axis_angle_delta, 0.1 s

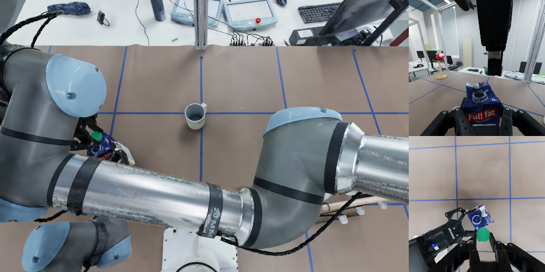R 379 280 298, -2 -2 -100, 100 -2 -2, 34. L 368 305 210, 89 37 -26, 39 -92 0, 72. Camera 192 -13 795, 35 -1 -94, -1 -100 1

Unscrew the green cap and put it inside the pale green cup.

right position: 1.0 -1.3 1.0; rotation: -0.50 -0.34 -0.80 0.1; gripper: 2.2
left position: 0.0 0.0 0.0; gripper: 7.1
